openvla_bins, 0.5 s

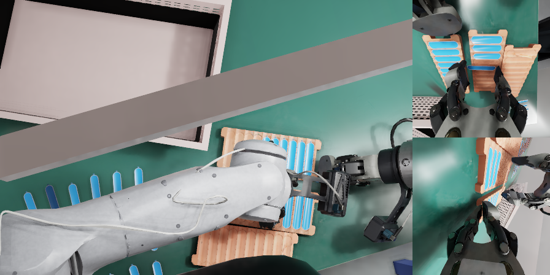R 200 65 1169, -81 15 57, -58 -9 -81, 0. L 119 106 1142, 22 18 96, -15 98 -15, 56. Camera 1186, 0 -16 -99

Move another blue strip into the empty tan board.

128 128 128 128 128 128 0 132 137 132 128 128 128 107
